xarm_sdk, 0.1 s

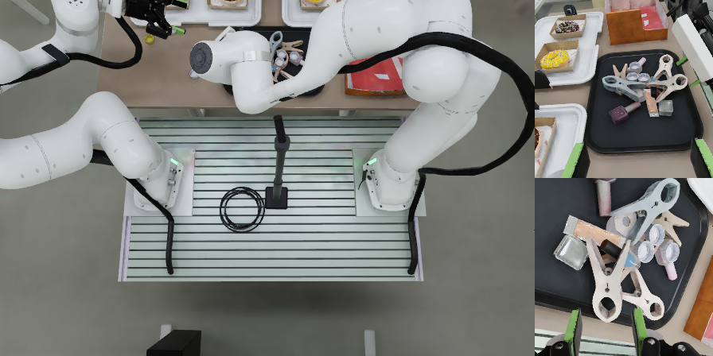R 233 42 100, 33 -36 -87, 41 -78 47, 48. L 352 251 216, -2 -90 -44, -100 2 0, 88. Camera -315 8 1108, 22 1 -98, 1 -100 -1
right.set_servo_cartesian([233.2, 42.1, 100.2, 151.6, -6.4, 30.9])
right.set_gripper_position(463)
left.set_servo_cartesian([351.9, 251.4, 215.9, -179.9, -63.8, -91.1])
left.set_gripper_position(850)

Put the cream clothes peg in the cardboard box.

right.set_servo_cartesian([244.8, 30.6, 70.0, 151.9, -6.5, 30.9])
right.set_gripper_position(464)
left.set_servo_cartesian([351.9, 251.5, 216.0, -179.9, -63.8, -91.1])
